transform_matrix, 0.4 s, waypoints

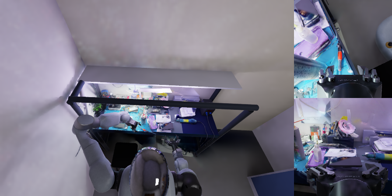R 416 -219 109, 95 14 -29, 15 -99 0, 102. L 485 93 53, 6 -44 -90, -88 40 -26, 66. Camera -64 15 1239, 64 1 -77, 4 -100 2
right matrix: 0.289 0.146 0.946 0.416 0.042 -0.989 0.140 -0.219 0.956 -0.001 -0.292 0.109; gripper: 0.102
left matrix: -0.474 -0.878 0.061 0.485 -0.803 0.403 -0.439 0.093 0.361 -0.258 -0.896 0.053; gripper: 0.066

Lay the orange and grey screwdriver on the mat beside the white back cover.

left matrix: -0.489 -0.870 0.062 0.485 -0.794 0.415 -0.444 0.078 0.361 -0.266 -0.894 0.047
